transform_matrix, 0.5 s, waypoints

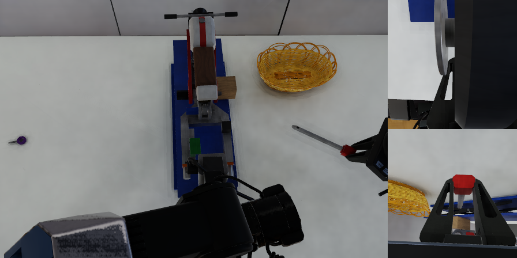R 304 -292 63, 25 40 -88, -87 50 -2, 22. L 173 -15 79, 35 2 -94, 7 -100 0, 22. Camera 37 12 684, 45 1 -89, 2 -100 0
right matrix: -0.430 -0.867 0.254 0.304 -0.768 0.499 0.403 -0.292 -0.476 -0.022 -0.879 0.063; gripper: 0.022
left matrix: 0.934 0.070 0.352 0.173 0.067 -0.998 0.022 -0.015 0.352 0.003 -0.936 0.079; gripper: 0.022

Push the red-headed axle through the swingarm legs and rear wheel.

right matrix: 0.016 -0.997 0.073 0.288 -0.867 0.023 0.498 -0.202 -0.498 -0.072 -0.864 0.111; gripper: 0.015
left matrix: 0.933 0.070 0.352 0.173 0.067 -0.998 0.022 -0.015 0.352 0.003 -0.936 0.079; gripper: 0.000
